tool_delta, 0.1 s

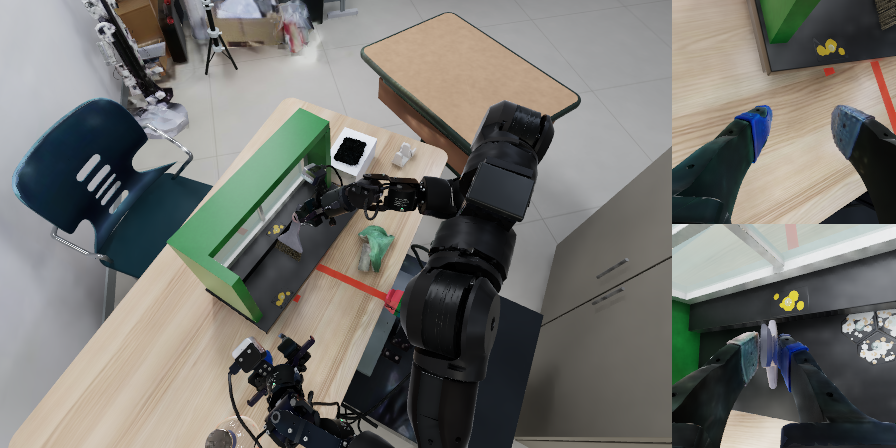R -93 751 454, -78 62 8, 47 51 72, 10. L -123 767 159, -27 67 70, 69 -37 62, 40. Camera 902, 0 87 50, 100 0 0

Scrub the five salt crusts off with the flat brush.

R485469511502498501490 L500500500500500500501
